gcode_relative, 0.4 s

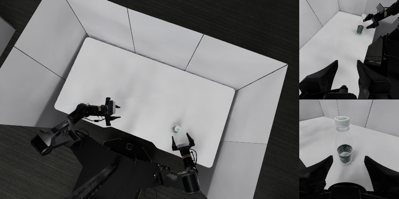R 260 -324 98, 74 51 -44, 58 -82 2, 92. L 249 94 244, 28 -62 -74, -90 -43 2, 52. Camera 193 -133 1446, 16 7 -98, 37 -93 0

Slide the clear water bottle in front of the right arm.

T1 G91 G1 X1.5 Y-0.3 Z0.1 A0.0 B0.3 C0.1 S92.4
T2 G91 G1 X0.0 Y0.0 Z0.0 A0.0 B0.0 C0.0 S51.6
